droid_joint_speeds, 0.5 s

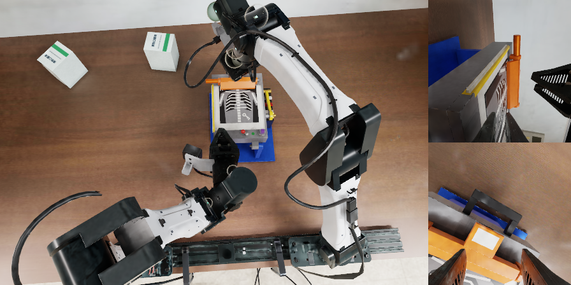R joints 25 128 126 -70 8 -5, 469 -58 174, 33 -2 -94, 45 -88 17, 40. L joints -61 98 32 43 -58 -106, 300 4 142, 97 -2 -23, 23 -6 97, 7. Camera 61 30 791, 31 -1 -95, -7 -100 -1

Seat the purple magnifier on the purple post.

[-0.25, -0.20, -0.09, -0.24, -0.04, -0.55, 0.31, 0.16, -0.57, -0.03, -0.74, 0.30, 0.10, 0.93]
